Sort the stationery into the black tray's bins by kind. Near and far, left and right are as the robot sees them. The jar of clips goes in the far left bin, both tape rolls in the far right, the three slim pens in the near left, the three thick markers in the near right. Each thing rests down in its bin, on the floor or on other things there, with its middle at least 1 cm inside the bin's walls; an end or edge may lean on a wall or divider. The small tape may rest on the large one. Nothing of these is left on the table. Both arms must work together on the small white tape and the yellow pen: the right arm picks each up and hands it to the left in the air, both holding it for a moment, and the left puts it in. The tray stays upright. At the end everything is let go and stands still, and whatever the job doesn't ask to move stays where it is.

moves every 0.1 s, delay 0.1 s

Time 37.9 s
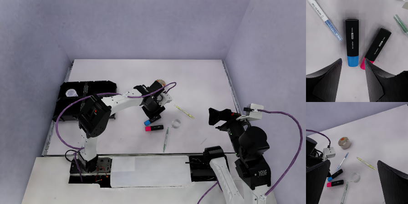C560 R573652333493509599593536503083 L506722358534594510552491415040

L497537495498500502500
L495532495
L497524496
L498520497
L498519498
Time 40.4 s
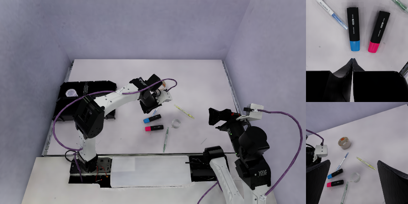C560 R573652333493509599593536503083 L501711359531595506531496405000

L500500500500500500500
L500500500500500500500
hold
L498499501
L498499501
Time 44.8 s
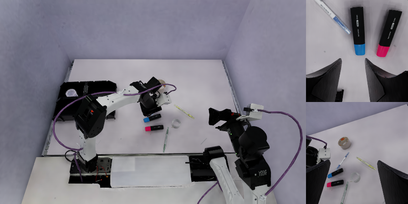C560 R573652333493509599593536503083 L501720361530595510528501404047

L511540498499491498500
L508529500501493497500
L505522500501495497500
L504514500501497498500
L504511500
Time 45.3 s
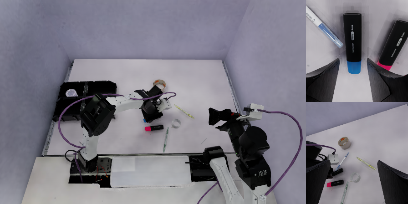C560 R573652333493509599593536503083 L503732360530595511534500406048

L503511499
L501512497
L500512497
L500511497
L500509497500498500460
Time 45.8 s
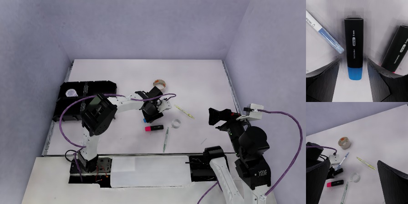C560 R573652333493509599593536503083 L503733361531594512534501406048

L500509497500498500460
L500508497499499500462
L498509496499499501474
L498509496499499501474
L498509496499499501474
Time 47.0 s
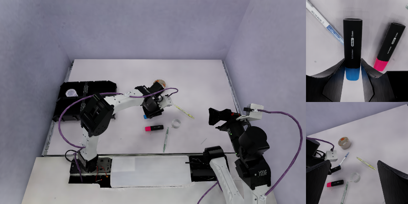C560 R573652333493509599593536503083 L504720361531595511530501405026

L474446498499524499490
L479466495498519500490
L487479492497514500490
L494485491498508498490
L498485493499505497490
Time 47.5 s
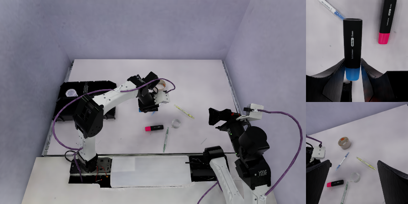C560 R573652333493509599593536503083 L497710362530595504512500401026

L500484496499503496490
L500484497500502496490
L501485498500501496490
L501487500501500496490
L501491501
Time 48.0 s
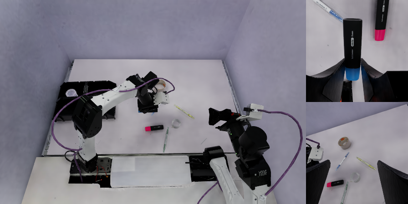C560 R573652333493509599593536503083 L497708360532595502509499400026

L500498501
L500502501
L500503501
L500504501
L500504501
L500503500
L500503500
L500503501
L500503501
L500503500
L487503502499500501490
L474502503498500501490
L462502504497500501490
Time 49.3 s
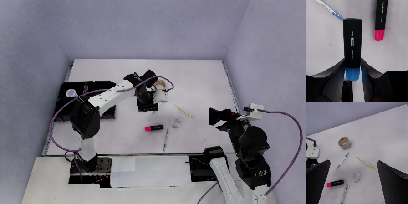C560 R573652333493509599593536503083 L496706362534594503510500401026

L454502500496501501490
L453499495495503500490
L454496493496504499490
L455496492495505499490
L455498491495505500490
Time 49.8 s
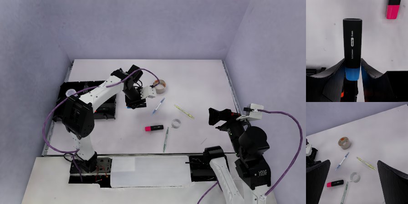C560 R573652333493509599593536503083 L478706366534594501513497401026

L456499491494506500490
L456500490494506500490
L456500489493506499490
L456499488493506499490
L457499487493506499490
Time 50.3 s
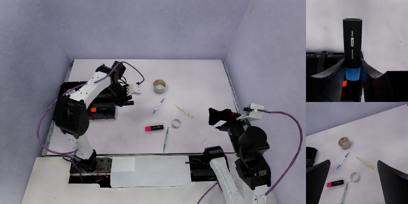C560 R573652333493509599593536503083 L460705369534594497513492401026

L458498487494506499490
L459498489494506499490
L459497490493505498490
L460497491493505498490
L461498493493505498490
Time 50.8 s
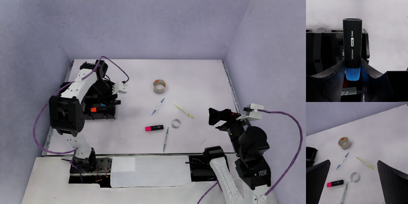C560 R573652333493509599593536503083 L442704370534594494512490401026

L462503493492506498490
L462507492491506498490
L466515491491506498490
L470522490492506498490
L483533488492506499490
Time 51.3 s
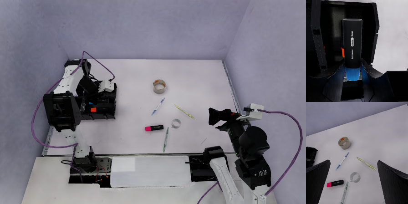C560 R573652333493509599593536503083 L427707372536593490511486402026

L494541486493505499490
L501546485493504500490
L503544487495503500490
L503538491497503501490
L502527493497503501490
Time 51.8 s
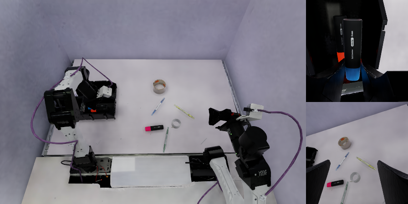C560 R573652333493509599593536503083 L425719369537592486509482402026

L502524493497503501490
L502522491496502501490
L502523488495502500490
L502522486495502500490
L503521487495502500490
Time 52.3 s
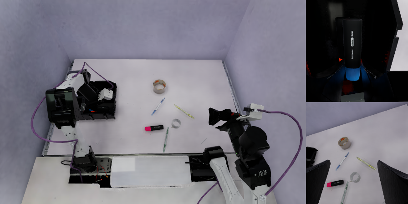C560 R573652333493509599593536503083 L425724370536592488508484402026

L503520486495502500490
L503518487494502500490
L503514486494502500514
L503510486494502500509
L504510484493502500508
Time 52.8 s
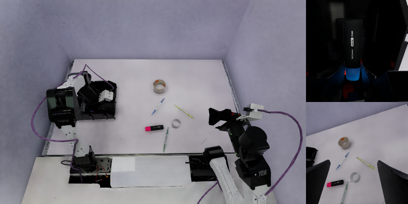C560 R573652333493509599593536503083 L425727370536592489508485402036

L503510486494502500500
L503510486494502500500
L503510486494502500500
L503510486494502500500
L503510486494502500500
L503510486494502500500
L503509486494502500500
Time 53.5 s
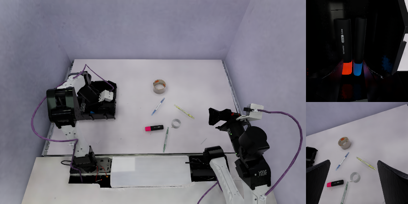C560 R573652333493509599593536503083 L425727370536592488508485402035

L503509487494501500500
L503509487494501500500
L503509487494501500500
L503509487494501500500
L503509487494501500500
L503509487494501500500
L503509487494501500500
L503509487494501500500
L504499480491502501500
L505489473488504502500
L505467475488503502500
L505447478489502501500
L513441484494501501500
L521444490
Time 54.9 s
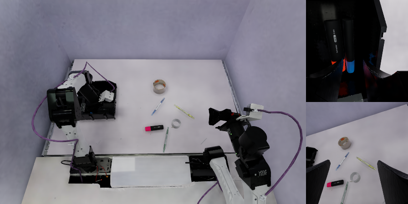C560 R573652333493509599593536503083 L426721366536591480505477403035

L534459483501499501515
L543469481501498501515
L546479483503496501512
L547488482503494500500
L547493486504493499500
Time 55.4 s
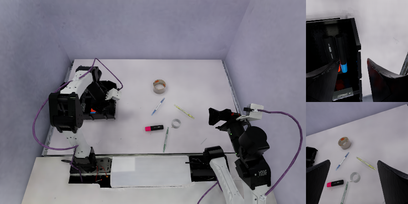C560 R573652333493509599593536503083 L440712360532592478501477403049

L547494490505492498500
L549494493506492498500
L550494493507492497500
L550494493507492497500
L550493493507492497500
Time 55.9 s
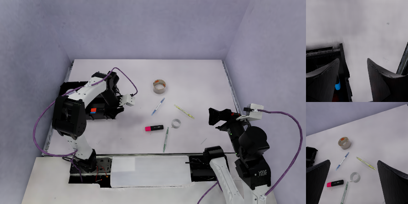C560 R573652333493509599593536503083 L457715355530594481503479402049

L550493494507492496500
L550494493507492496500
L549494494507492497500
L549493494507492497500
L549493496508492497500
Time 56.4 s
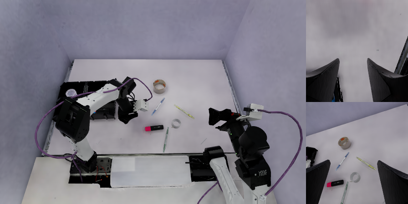C560 R573652333493509599593536503083 L473716349530594484504482402049

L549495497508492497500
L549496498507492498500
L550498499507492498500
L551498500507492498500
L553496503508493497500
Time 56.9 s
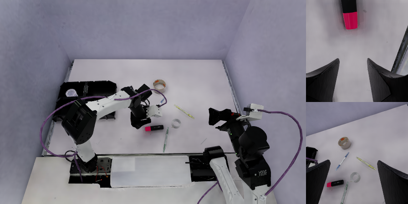C560 R573652333493509599593536503083 L491719342529595487506485401049

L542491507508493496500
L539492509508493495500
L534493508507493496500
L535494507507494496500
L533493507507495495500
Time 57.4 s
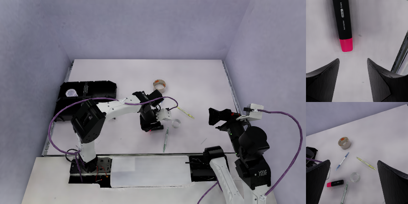C560 R573652333493509599593536503083 L501721341528596491509488401049

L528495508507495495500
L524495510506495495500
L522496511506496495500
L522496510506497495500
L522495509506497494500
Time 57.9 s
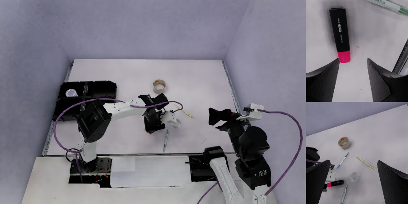C560 R573652333493509599593536503083 L505725340527596493511490401049

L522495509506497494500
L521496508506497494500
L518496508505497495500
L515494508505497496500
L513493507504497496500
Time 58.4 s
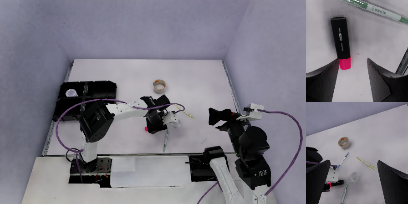C560 R573652333493509599593536503083 L508726340529596495511492401049

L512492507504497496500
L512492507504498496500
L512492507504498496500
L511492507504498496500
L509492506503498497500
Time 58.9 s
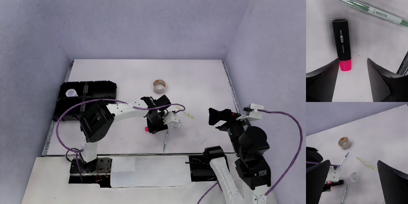C560 R573652333493509599593536503083 L509726340530595497512493401049

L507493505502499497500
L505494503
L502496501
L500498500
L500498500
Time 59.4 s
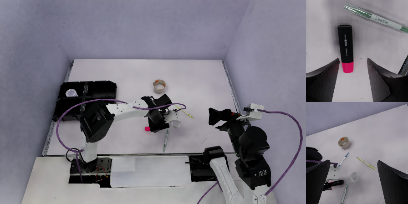C560 R573652333493509599593536503083 L512725342532595499513495401049

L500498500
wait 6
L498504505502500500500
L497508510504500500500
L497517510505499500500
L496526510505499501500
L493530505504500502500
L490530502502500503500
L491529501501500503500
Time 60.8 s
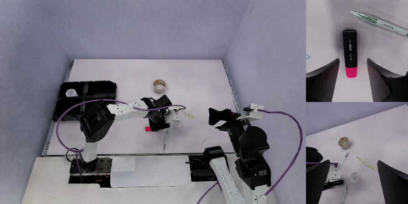C560 R573652333493509599593536503083 L512728344535594504514499401049

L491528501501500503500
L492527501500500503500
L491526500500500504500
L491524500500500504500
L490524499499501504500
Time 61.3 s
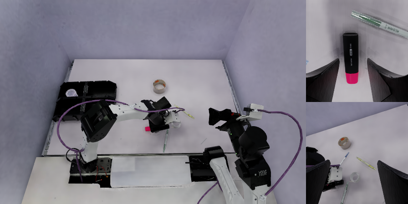C560 R573652333493509599593536503083 L513731344536593505514500401049

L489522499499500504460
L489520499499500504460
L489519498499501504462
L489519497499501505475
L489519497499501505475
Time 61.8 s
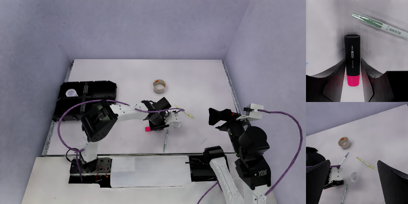C560 R573652333493509599593536503083 L513732345536593505514500401026

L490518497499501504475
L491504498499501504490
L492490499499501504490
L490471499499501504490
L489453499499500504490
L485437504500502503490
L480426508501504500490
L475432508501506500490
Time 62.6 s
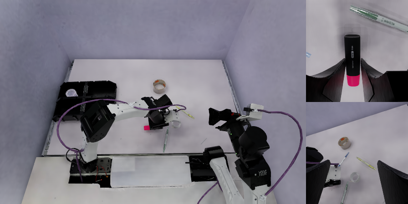C560 R573652333493509599593536503083 L511721345532595503512500401026

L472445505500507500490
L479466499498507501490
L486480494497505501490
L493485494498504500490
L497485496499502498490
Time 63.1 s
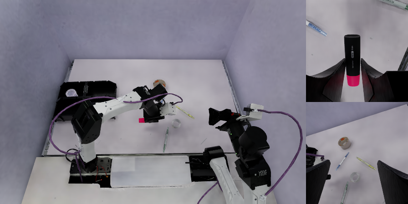C560 R573652333493509599593536503083 L504711347530595502506500400026

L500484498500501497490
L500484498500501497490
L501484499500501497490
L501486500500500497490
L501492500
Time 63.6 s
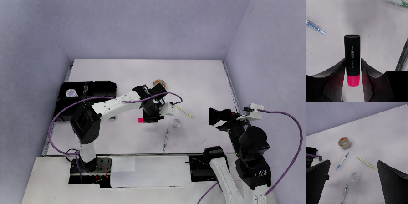C560 R573652333493509599593536503083 L504707346532595501505500400026

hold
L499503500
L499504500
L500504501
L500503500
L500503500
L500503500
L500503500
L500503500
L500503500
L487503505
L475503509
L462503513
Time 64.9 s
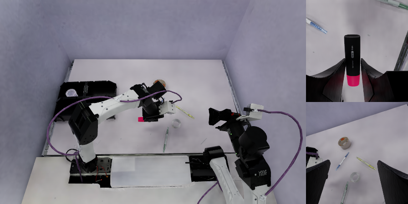C560 R573652333493509599593536503083 L502707348532595501506499400026

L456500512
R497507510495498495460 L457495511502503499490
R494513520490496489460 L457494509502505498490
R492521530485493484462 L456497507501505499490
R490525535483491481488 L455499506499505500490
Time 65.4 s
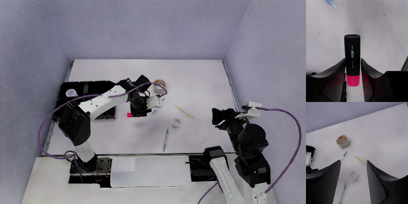C560 R572655337492518598595531502040 L485707355533594504510500400026

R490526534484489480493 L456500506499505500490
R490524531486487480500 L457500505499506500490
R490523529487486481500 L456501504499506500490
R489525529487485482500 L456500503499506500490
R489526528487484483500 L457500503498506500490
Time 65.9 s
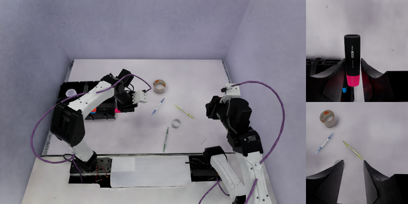C560 R569667349488542590599511508033 L470706361533594504510501401026

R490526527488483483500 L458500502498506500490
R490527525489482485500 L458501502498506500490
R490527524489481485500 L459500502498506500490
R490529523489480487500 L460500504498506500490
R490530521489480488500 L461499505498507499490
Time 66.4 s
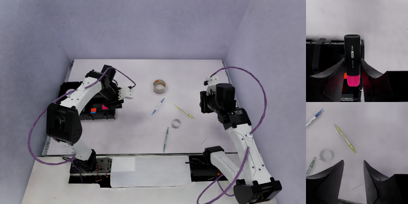C560 R567683359484567573596494527033 L450706366532595504511501401026

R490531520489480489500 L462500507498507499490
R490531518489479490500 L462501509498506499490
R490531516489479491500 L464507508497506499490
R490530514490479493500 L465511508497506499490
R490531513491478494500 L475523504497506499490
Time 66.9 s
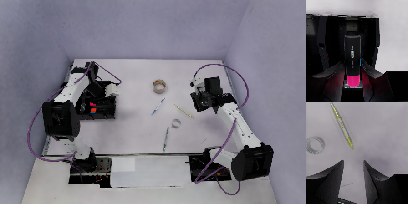C560 R565701364481584550587491549033 L433707372532595505510502401026

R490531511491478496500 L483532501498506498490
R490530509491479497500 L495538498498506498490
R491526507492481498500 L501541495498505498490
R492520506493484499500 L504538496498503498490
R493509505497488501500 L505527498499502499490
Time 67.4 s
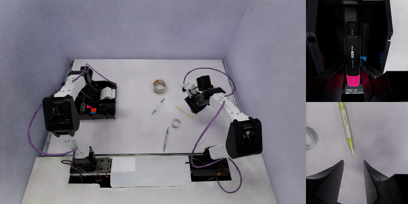C560 R564716366478593531574495567033 L429718372533595502507499400026

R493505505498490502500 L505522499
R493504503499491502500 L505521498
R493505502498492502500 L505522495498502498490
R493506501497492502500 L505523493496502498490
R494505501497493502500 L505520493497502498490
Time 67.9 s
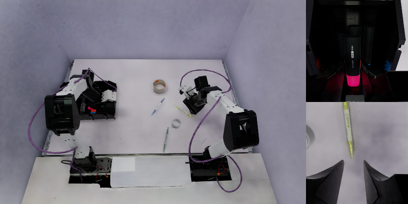C560 R563720367477594526569497572033 L429723373532595504507502400026

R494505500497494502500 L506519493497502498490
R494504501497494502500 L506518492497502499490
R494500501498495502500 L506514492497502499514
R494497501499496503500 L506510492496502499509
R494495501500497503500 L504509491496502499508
